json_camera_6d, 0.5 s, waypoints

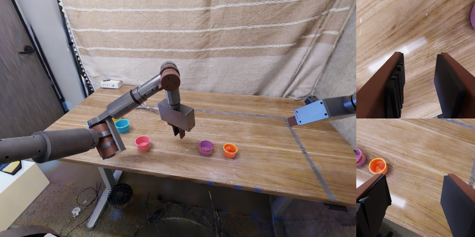R 375 5 523, -14 26 96, 98 -13 17, 42. L 6 64 723, 13 77 62, 77 32 -55, 24. Base. Head 20 35. Camera 558, 0 -81 -58
{"right": {"position": [0.375, 0.005, 0.523], "rotation": [-0.166, -0.958, 0.236, 0.977, -0.127, 0.173], "gripper": 0.042}, "left": {"position": [0.006, 0.064, 0.723], "rotation": [0.629, -0.549, 0.550, 0.767, 0.324, -0.554], "gripper": 0.024}, "base": [0.000, 0.000, 0.000], "head": [0.350, 0.620]}

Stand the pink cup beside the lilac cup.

{"right": {"position": [0.375, 0.005, 0.523], "rotation": [-0.165, -0.958, 0.236, 0.977, -0.126, 0.173], "gripper": 0.041}, "left": {"position": [-0.151, 0.059, 0.724], "rotation": [0.473, -0.585, 0.659, 0.880, 0.278, -0.385], "gripper": 0.023}, "base": [0.000, 0.000, 0.005], "head": [0.348, 0.617]}
